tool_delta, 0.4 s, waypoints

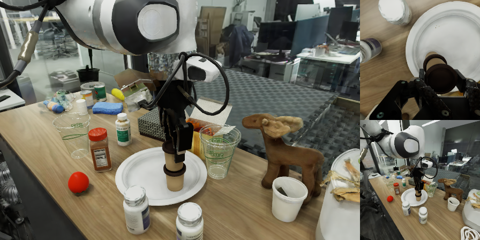R -16 293 444, 0 100 0, -36 0 93, 50. Camera 392, -1 44 90, 100 1 0

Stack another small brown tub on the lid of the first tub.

R500500500500500500518
